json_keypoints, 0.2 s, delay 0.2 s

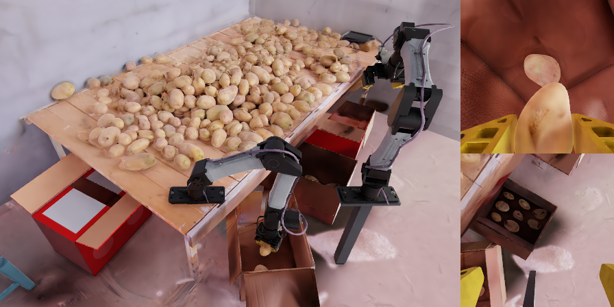R 269 -360 750, 44 -2 -90, -1 -100 2, 94. L -50 41 205, -4 1 -100, -52 -85 1, 40. Camera -747 198 1325, 75 -1 -66, -1 -100 0
{"right": {"points": [215.7, -357.4, 857.6, 269.4, -302.6, 749.0, 268.5, -417.0, 751.1]}, "left": {"points": [-45.0, 39.5, 324.9, -65.2, 15.3, 205.3, -34.0, 66.4, 204.7]}}

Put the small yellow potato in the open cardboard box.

{"right": {"points": [215.7, -357.4, 857.6, 269.4, -302.6, 749.0, 268.4, -417.0, 751.1]}, "left": {"points": [-44.2, 39.8, 312.5, -49.0, 32.1, 192.4, -38.6, 49.1, 192.6]}}
